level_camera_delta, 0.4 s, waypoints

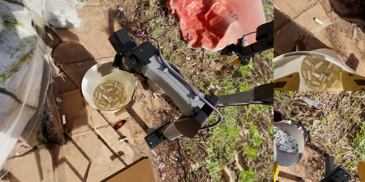R 683 443 378, -2 99 16, 94 7 -33, 93. L 49 493 281, -7 91 41, 97 15 -17, 48. Camera 930, 23 93 28, 97 -24 0

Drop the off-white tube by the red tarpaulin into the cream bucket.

R572550490480550502489 L524503574512463515501
